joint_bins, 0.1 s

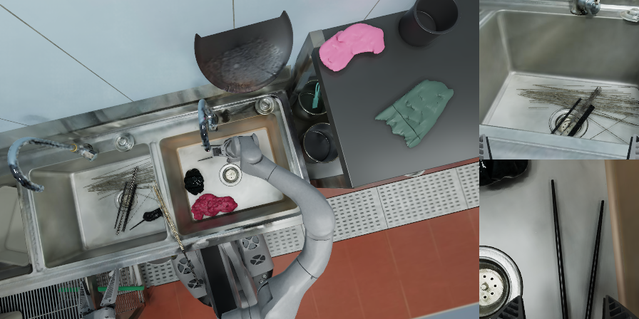R joints 61 -57 -124 -98 40 -37 53, 552 -252 106, 11 19 -98, 98 -18 7, 67. L joints 114 16 -127 -167 -145 69 20, 253 342 327, 80 1 -60, 3 -100 1, 119. Camera 412 -264 1249, 8 -3 -100, -35 -94 0

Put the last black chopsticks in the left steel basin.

124 134 128 139 127 130 132 147 128 128 128 128 128 128 128 253
